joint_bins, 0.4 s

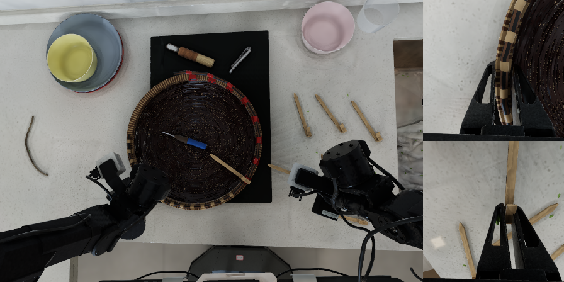R joints 29 93 -33 0 0 -38, 229 -186 62, 11 24 -97, 91 -41 0, 7. L joints -40 102 -34 -7 38 -60, 268 215 47, 42 22 -88, 45 -89 -1, 14. Camera 297 -26 706, 6 9 -99, -6 -99 -10

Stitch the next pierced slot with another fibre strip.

130 134 121 130 128 126 0 128 128 128 128 128 128 0
